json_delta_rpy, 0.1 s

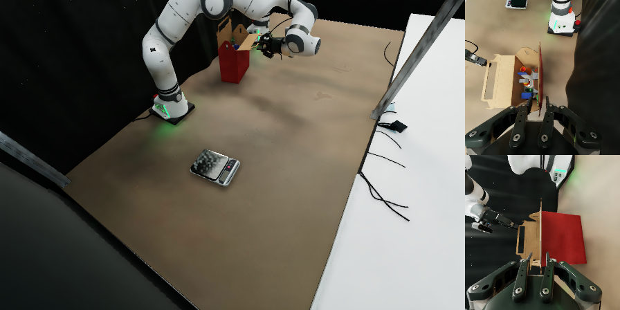R 260 -27 241, -97 14 -22, 23 5 -97, 35. L -1 61 336, 8 -32 -94, -98 -21 -1, 35. Camera 811 -1087 771, -37 48 -80, 84 54 -6

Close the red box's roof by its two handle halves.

{"right": {"position": {"x": -2.5, "y": 0.3, "z": -1.0}}, "left": {"position": {"x": 0.3, "y": -0.9, "z": -2.4}}}
